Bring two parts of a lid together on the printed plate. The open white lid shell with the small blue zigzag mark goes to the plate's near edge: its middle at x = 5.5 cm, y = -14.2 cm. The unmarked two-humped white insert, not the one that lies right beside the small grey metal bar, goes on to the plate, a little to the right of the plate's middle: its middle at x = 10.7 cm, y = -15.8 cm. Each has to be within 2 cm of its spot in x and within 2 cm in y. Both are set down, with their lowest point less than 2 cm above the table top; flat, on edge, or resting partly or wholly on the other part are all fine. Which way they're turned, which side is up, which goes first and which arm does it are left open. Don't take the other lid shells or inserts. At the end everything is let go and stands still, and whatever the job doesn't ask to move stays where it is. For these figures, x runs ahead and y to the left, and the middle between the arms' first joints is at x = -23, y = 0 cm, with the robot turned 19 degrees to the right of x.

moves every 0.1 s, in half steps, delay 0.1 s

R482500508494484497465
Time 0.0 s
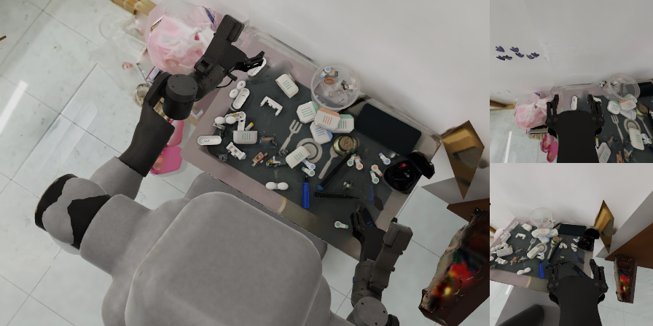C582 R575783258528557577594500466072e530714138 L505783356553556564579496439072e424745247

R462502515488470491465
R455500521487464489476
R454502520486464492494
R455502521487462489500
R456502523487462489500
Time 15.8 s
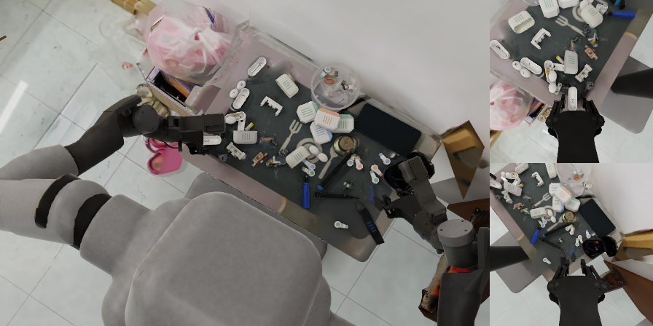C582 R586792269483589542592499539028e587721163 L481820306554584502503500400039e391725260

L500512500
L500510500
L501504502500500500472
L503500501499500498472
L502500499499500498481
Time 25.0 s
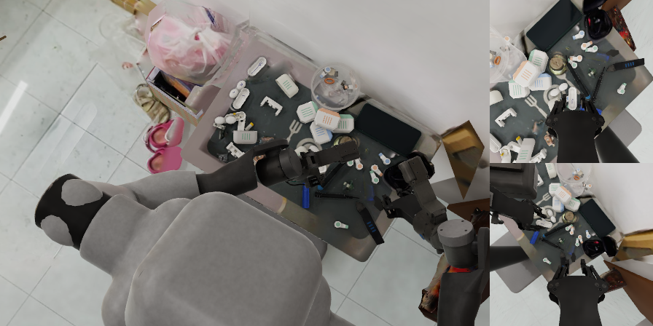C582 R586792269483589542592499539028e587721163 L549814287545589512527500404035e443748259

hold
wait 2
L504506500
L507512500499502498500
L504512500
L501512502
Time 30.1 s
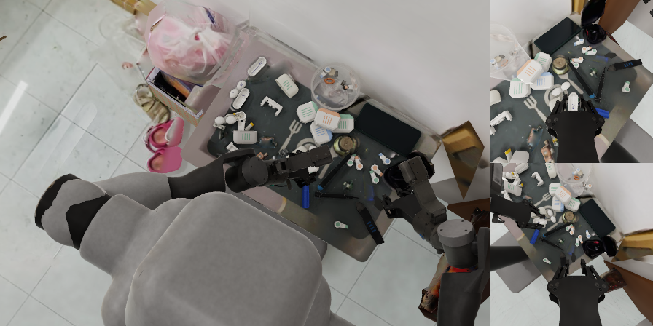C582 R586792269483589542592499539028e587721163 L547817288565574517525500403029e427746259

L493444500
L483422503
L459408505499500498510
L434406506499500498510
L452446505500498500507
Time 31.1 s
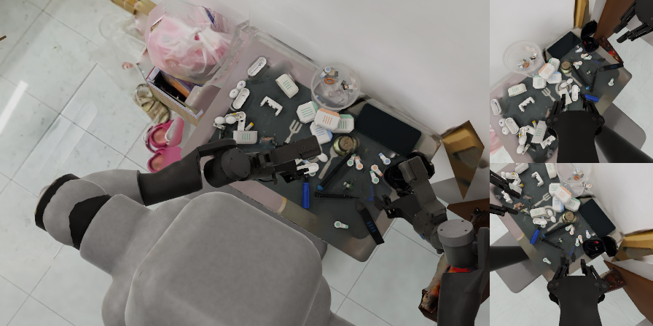C582 R586792269483589542592499539028e587721163 L537795288565574517526500403038e416742259

hold
hold
hold
hold
hold
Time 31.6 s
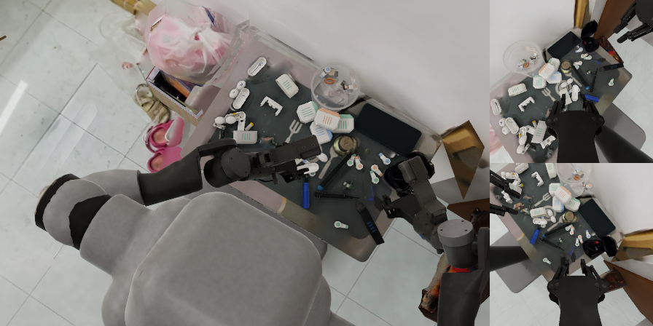C582 R586792269483589542592499539028e587721163 L537795289565574517526500403038e416742259

hold
hold
hold
hold
hold
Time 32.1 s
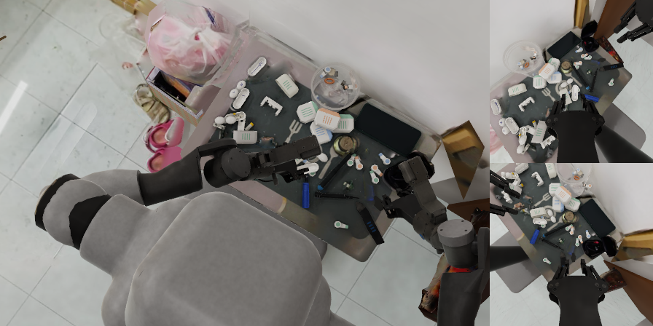C582 R586792269483589542592499539028e587721163 L537795289565574517526500403038e416742259

done
